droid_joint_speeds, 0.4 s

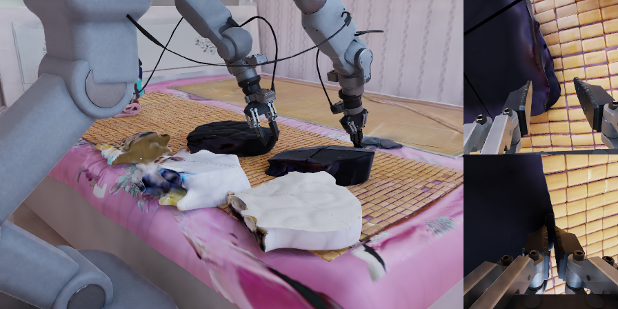R joints 19 73 -113 33 57 -9 -35, 713 -268 74, 33 -1 -95, 94 -14 32, 10. L joints -27 -84 99 -82 -69 25 10, 458 -135 113, 14 -36 -92, -98 7 -18, 40. Camera -481 -1021 497, 63 71 -32, 75 -66 0

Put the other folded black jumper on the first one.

[0.00, 0.00, 0.00, 0.00, 0.00, 0.00, 0.00, 1.00, 0.35, -0.12, -0.12, 0.42, 0.15, 0.00, 0.08, 0.59]
